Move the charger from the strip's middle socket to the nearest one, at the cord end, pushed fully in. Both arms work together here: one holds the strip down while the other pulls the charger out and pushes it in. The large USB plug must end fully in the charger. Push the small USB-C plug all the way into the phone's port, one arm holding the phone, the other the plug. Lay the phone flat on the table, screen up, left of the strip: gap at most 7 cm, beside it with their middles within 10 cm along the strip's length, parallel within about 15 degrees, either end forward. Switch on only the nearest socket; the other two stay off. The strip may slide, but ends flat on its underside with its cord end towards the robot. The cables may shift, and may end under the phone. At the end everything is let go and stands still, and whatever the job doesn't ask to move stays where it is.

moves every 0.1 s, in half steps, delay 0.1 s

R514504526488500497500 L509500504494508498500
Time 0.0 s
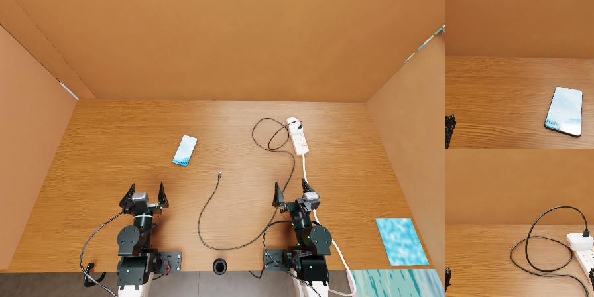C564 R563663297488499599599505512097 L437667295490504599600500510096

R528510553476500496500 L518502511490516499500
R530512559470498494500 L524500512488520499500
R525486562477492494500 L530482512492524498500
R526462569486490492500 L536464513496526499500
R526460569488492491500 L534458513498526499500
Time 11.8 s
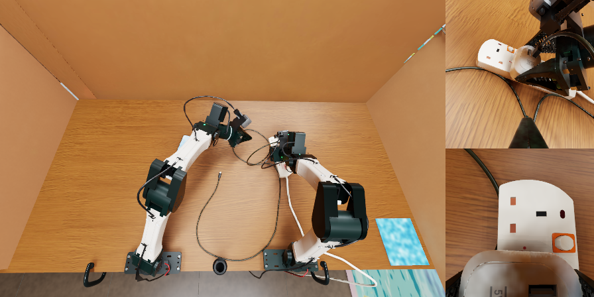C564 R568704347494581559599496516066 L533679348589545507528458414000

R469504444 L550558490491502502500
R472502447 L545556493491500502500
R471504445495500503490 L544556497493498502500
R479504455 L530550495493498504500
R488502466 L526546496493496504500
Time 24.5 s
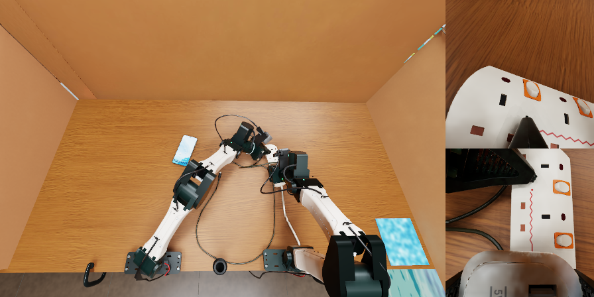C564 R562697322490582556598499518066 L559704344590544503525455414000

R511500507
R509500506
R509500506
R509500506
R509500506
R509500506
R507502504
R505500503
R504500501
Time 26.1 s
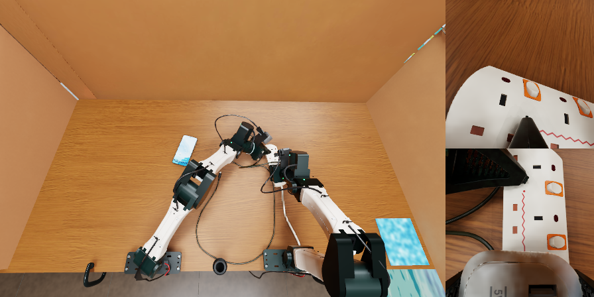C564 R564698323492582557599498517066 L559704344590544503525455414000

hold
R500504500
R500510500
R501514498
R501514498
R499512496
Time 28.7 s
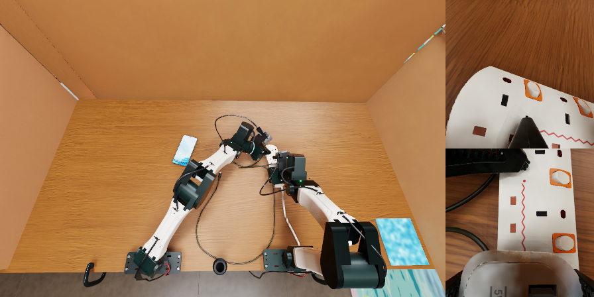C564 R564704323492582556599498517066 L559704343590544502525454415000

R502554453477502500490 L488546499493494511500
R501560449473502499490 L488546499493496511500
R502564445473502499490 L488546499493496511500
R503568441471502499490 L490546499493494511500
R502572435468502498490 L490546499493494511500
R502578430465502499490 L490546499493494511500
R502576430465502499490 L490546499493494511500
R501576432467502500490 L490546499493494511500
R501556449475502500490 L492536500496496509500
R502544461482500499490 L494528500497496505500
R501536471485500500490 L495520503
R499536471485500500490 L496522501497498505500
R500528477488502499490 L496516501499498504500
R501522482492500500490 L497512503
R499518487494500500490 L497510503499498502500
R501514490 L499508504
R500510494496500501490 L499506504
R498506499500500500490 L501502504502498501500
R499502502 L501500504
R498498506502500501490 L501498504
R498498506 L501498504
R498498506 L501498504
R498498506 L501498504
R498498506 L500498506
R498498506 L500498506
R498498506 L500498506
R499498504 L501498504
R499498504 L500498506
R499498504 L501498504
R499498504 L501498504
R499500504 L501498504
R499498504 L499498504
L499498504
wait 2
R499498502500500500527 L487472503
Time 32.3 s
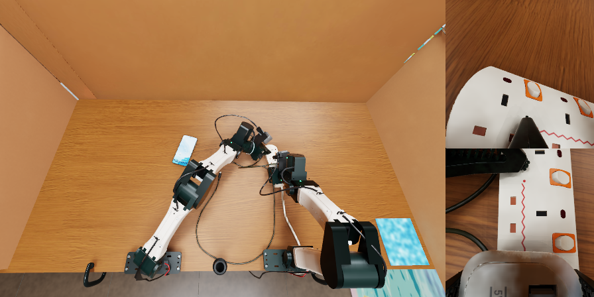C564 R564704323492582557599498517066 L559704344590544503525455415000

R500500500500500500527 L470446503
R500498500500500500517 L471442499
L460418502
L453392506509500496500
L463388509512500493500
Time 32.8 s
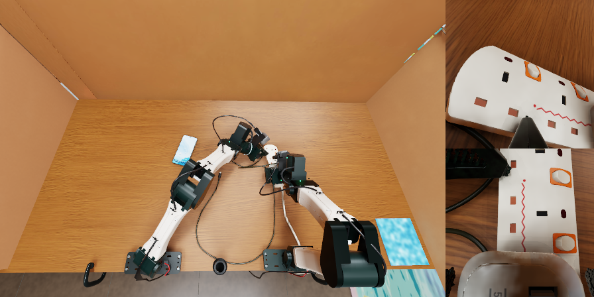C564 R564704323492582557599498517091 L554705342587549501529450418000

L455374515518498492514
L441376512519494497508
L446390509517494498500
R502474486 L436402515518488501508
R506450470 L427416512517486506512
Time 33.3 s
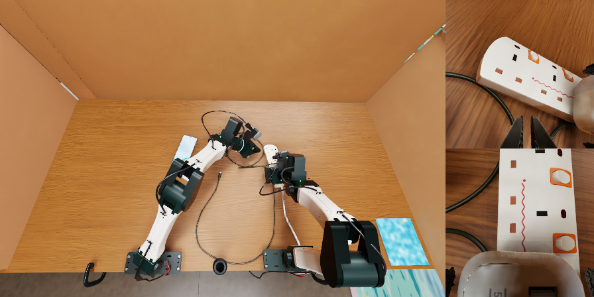C564 R564705323492583556599498517091 L543696343585552506536452420010

R506430469 L421424511514484508506
R507420475508500500500 L415424515518480509513
R507426475506500500500 L411426516518478511512
R506422477508500500500 L409430516517478513506
R505432497512500501500 L439432513516486508500
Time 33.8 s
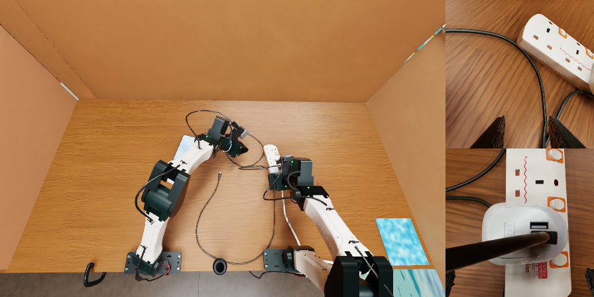C564 R565696313493585552599498516091 L527694344577562518552457426030

R497430503515502500500 L437436513516486508513
R489436495512502501500 L429440511516484510512
R483430487512504501500 L413440510515480514506
R485438500514504502500 L434436514518486509500
R474446504514510502492 L434434514518486509513
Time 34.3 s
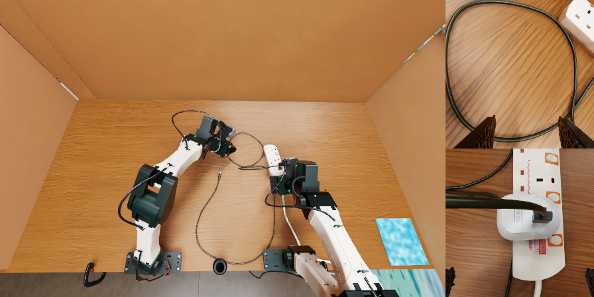C564 R563687309493583555599498517091 L512693345566570527566464434043

R465454499512512501492 L429440511516484510512
R456452493514516502500 L413442510515480514506
R475458500514516502500 L435440512516484510500
R467468502514522502490 L435440512516484510513
R452478500514524502490 L430444509515484512512
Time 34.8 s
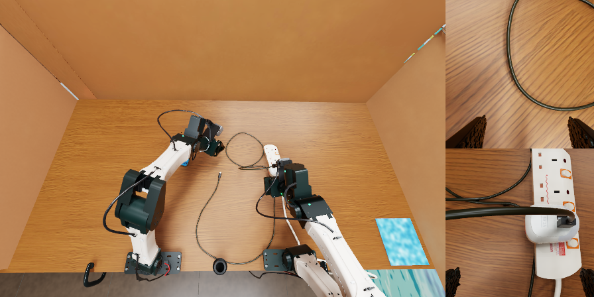C564 R555682307494580560599496515081 L498692346554576536577472443058

R436480498518526503495 L411448508512480516506
R464482503515526504500 L431446511513484512500
R466490504514530502489 L431444511515484512512
R453496504516532502489 L428446508515484514512
R433496503518532503495 L411448508514480516506
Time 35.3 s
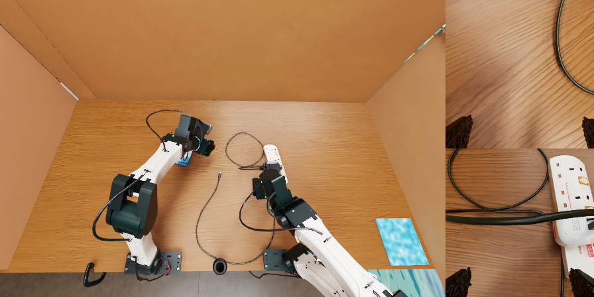C564 R543681305499575566599494508067 L485691347541581542586481453076

R461488508517530505500 L432446509515486512500
R457476514521532506489 L432450509513484514513
R442466516527532507489 L430452507512484516513
R420470512527530507495 L415454509512480518506
R451472514523528508500 L434450508513486512500
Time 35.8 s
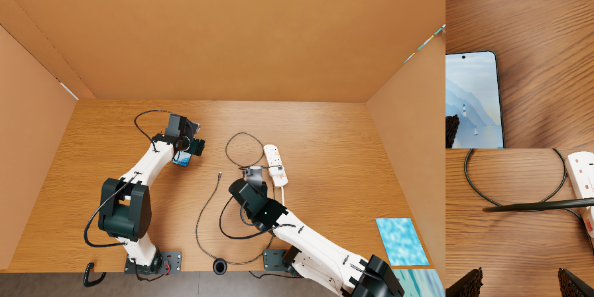C564 R527684303508571570600491497054 L469691348524585547594492467092

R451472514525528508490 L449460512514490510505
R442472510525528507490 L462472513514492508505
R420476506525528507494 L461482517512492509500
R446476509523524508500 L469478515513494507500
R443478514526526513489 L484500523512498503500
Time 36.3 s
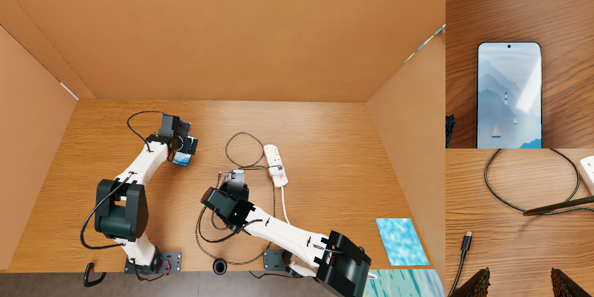C564 R516684303516565574599490487044 L461692349515585550596498473096

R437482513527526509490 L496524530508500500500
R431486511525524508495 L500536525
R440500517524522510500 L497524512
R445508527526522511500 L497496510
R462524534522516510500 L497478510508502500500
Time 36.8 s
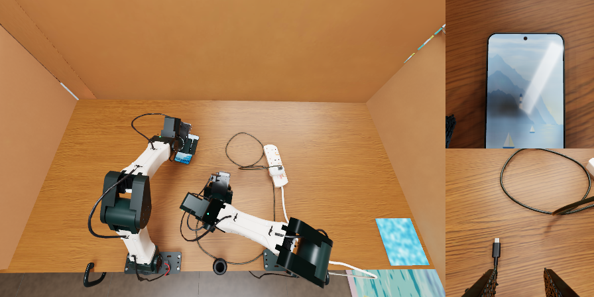C564 R504686304524559577597493475034 L460699353514585550597500475096

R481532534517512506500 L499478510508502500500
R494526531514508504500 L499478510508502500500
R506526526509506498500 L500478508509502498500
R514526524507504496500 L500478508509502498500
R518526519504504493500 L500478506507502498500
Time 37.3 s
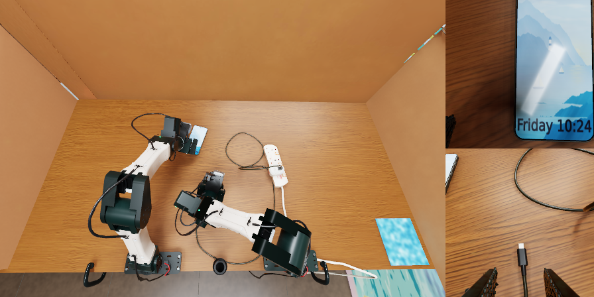C564 R498693309524555580596502470034 L460699353513585551597500475096

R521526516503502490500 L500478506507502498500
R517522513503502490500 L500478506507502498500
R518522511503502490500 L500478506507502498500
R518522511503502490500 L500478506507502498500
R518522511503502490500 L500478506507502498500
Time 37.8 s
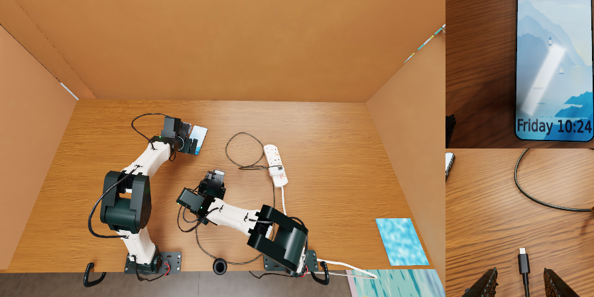C564 R499697311524554581595502470034 L460699353513585551597500475096

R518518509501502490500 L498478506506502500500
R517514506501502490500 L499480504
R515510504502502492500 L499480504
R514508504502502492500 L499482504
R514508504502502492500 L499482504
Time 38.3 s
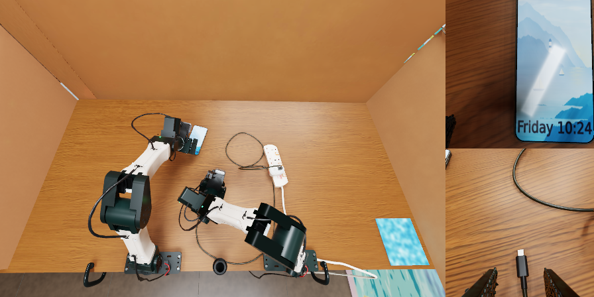C564 R500699312525554580595501470034 L460699354513585552597500475096

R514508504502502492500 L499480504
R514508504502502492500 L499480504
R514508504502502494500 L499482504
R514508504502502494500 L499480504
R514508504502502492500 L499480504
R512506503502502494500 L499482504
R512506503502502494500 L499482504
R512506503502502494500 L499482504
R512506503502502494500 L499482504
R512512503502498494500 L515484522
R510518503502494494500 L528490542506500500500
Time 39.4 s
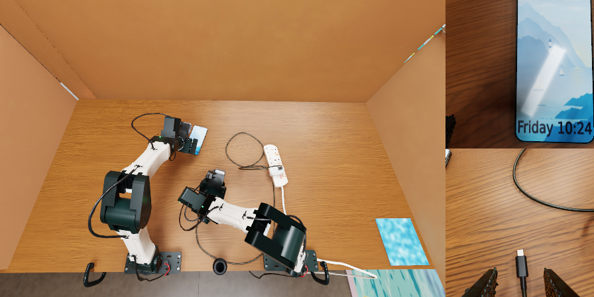C564 R500699313524554581596501471034 L460699354513585552597501475096

R512516501500496492500 L528488542507500498500
R508516500500494492500 L532502543
R506514502500492494500 L539512539
R508516500500492494500 L545510543
R508514500498494491500 L536508530
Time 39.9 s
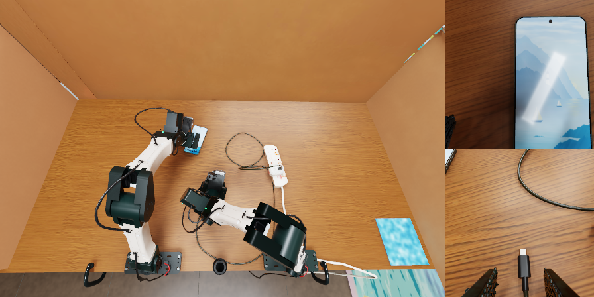C564 R500702313521552583597501475034 L464698362514582555597501474096

R506510502498496493500 L530508526
R504508501499496496500 L527508524501496498500
R504510501 L527508524
R506512500497496495500 L527510522
R504512499 L529506524
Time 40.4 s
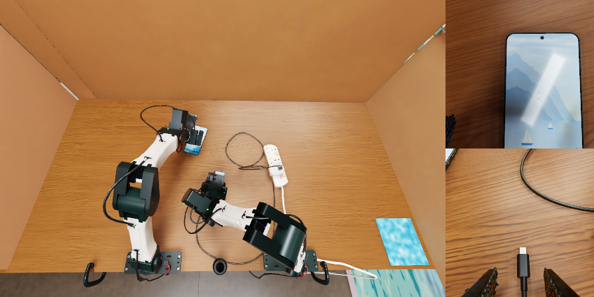C564 R500703313519552583597500478034 L466699365514582555597501474096

R506512500497496495500 L527506522
R504512499 L528508520
R506510500 L525510517
R506508500 L520510511
R506508500 L517508506
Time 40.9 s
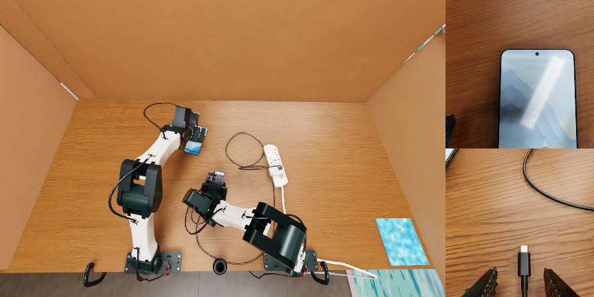C564 R500703313518552583598499480034 L469699368514582556597501475096

R506508500 L517506506
R506508500 L517506506
R506508502 L517506506
R506508502 L517508506
R504506499 L517508506
R504506499 L514508504
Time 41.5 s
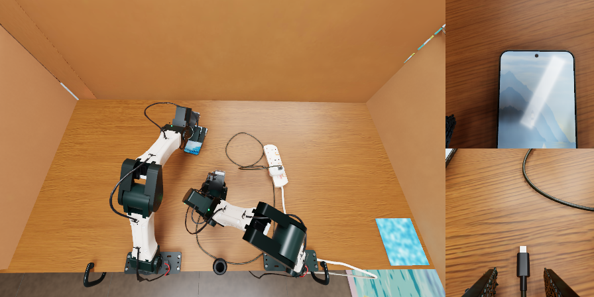C564 R500704313518552583598499480034 L469699368514582556597501475096

R504506499 L512506503
R504506499 L509504504
R504506499 L509504504
R504506499 L510504503
R502506501 L510504503
R502504501 L510506503
L510506503
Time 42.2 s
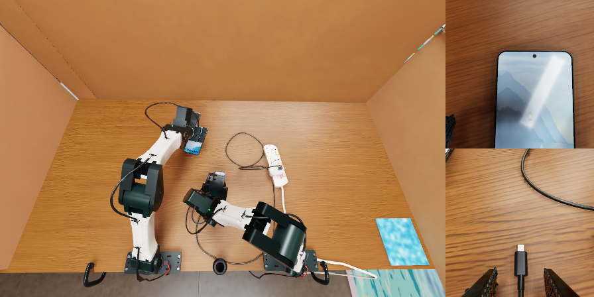C564 R500704313518553583598498480034 L469699368514582556597501475096

L510504503
L510504503
L510504503
R501512511 L517522513
R503526519 L523538523496500499500
R508532518 L525550525
R507530512 L521548522496500501500
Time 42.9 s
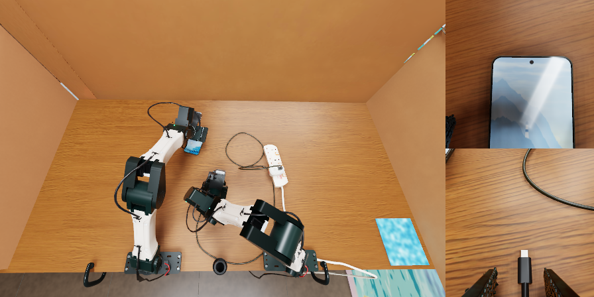C564 R500706316518552583598500479034 L471702370514582555597500475096

R502518507 L516530517
R500514506 L514518516
R500514506 L512514516
R502514507 L511516515
R503510503 L511520513
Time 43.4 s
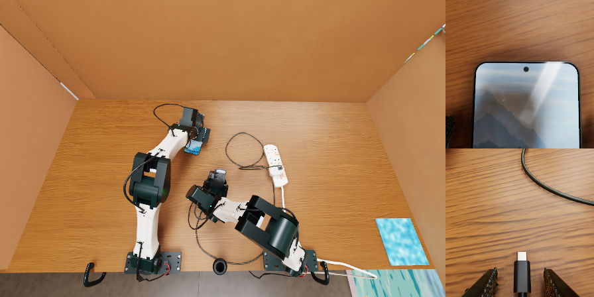C564 R501710317518552583598499479034 L473709373513584553597500475096

R502506501 L509518513
L511516513
L509510513
L510504511
L504500507
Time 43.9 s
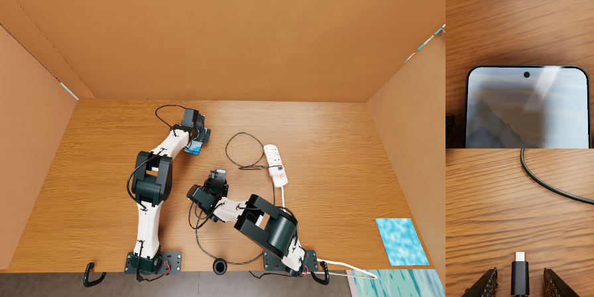C564 R501711318519553583598498479034 L473712374513584553597501475096

L499498504
L499498504
hold
hold
hold
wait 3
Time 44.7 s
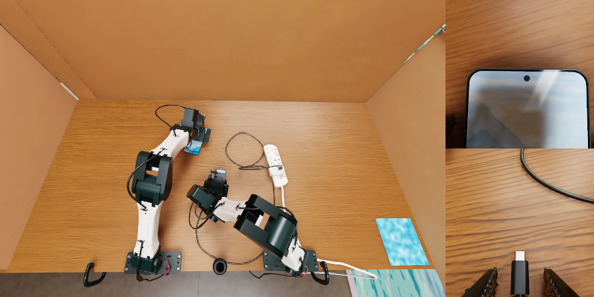C564 R501711318519553583598498480034 L473711374513583553597501475096

hold
R500500500499498502466 L500502500498500499466
R498500499499498502466 L500502500498500499466
R500500500500500500489 L500500500500500500484
R500498500500500500490 L500500500500500500487
R500498500500500500490 L500502500498500499487
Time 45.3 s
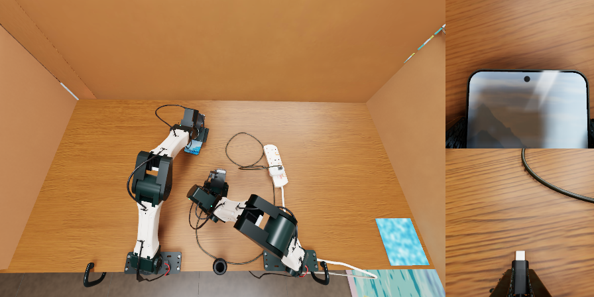C564 R501711318518552583598498480011 L473711374513583554597501475076

R500498500500500500490 L500502500498500499487
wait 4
R500488500 L505478497
R500476500 L508456492500498500490
R498466501500496500490 L511452490502486499490
R491458502501492502490 L513450491506474500490
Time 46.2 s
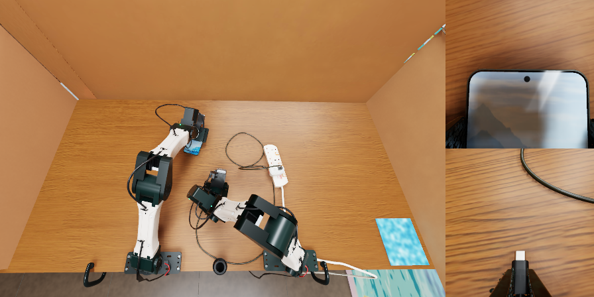C564 R502711318518553583598497480011 L473711374513585551597500476076

R481456503503482503490 L518452486507462498490
R476458504505472503490 L519454482509452498490
R468468502506460502490 L515454481509448498490
R467478500505452497490 L509456480509444498490
R465484499504448493490 L505458483509444498490
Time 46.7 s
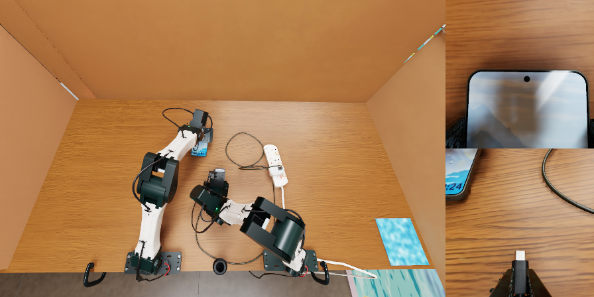C564 R498708318504550586600501494011 L478711371501585552600501497076

R463486499502446492490 L504460485511446499490
R466488504502452492490 L505464489511454499490
R467486508502458494490 L504470493513462499490
R473488518502470499490 L504478499513472499490
R480494522502478501490 L501488502510480501490
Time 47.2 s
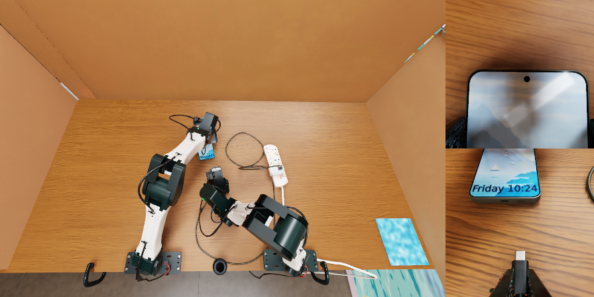C564 R494708320483549585598498521011 L480711367487585551597501524076

R486498515500486500490 L499488502508486502490
R488504513499490498490 L499496502508492502490
R486504515500494500490 L502504501507494504490
R487500519 L503508497505496503490
R484496523 L500512492
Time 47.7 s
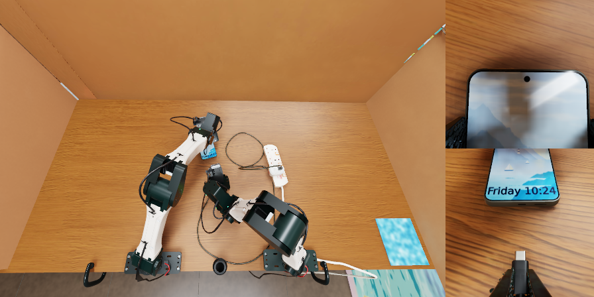C564 R494710322479550584596496527011 L480710368485583553595499530076

R480488528504498507490 L499512489
R479482526504498507490 L496510491
R479484526504498507490 L496510491
R481484526504496507490 L496510491
R479486524502496507490 L496508491
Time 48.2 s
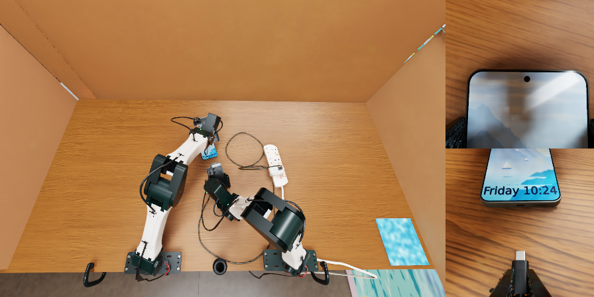C564 R494711325479551584596496527011 L481710368485583553595498530076

R480484520503498505490 L496508491
R480484515503498505490 L496508491
R480484513503498505490 L496508491
R482486512503498505490 L496508491
R482486512503498505490 L498506491
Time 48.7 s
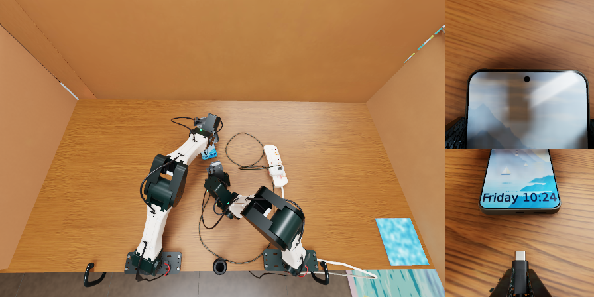C564 R494711325478550584596497527011 L481711368483583554595499530076

R482486512 L498504493
R482486512 L498504493
R482486512503498505490 L498506493
R485486511 L498506493
R490492508 L498506493
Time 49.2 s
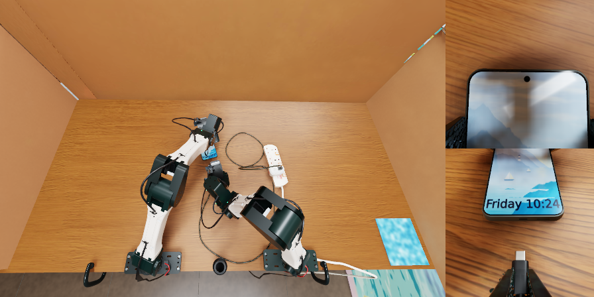C564 R493710326477550584596498528011 L481711368482582554595500531076

R495496503 L498506493
L498506493
L498504493
L498504493
L498502493
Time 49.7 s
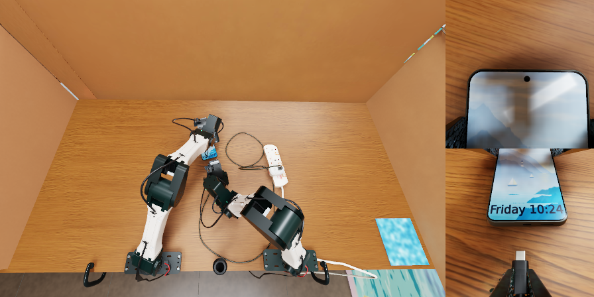C564 R492710327477549584596498528011 L480711368482582554595500531076

L499500496
L499502496
L499500496
L499500496
L499500496
L499502496
L499502496
L501500496
L499500496
L499500496
R500502506 L501500498
R501504511 L500500500500500500490
R502506515
R502508515
R500506515
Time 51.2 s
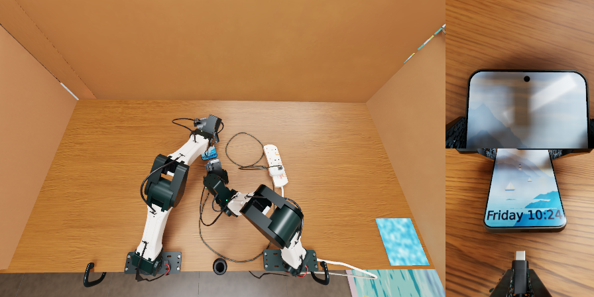C564 R492710329477549584596499528011 L480711367482582554595500531076

R500506515
R499504510
R499502504
hold
hold
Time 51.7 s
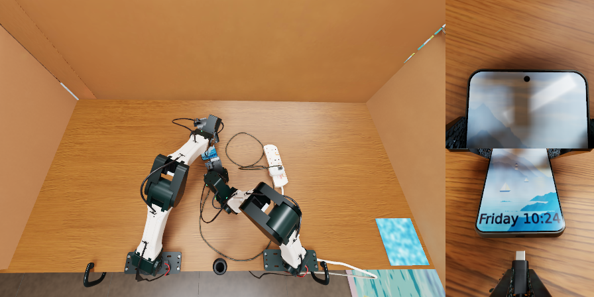C564 R492711331477550584596498528011 L480711367482582554595500531076

hold
R499500504
R498500508
R499500510
R499500512
R500500508
R499500504
hold
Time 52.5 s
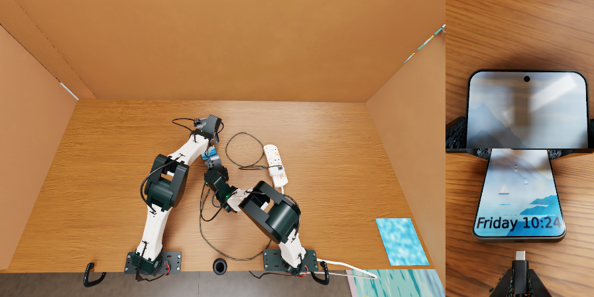C564 R492711332477550584596498528011 L480711367482582554595500531076

hold
R498500506
R497500512
R496500515
R498500516
R497500510
R501500504
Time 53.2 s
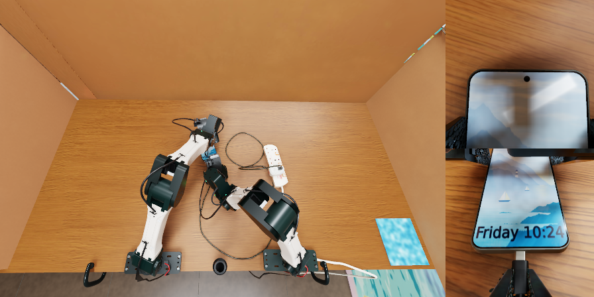C564 R491711334476549584596499528011 L480711367482582554595500531076

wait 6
R500494508 L503504497498502499490
R498488514501502502490 L506508493496502499490
R497482518 L509512488494504498490
R498476522 L512516485492504498490
R497470526505504505490 L516518479490506497490
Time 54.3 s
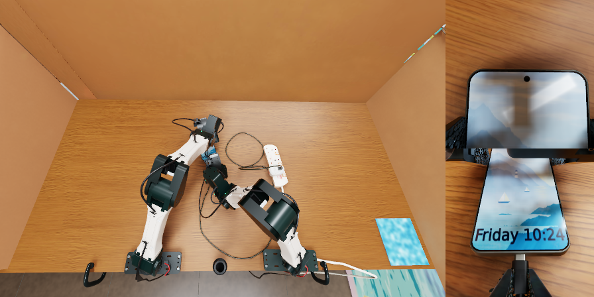C564 R491711335476550583596498528011 L480711367481582554595501532076

R497464526506504508490 L519522476488506497490
R498466522507506506490 L516520477490506499490
R498466522507506506490 L518520480490506497490
R500472516505504505490 L514516485492506498490
R501478513505504505490 L513512489494506498490
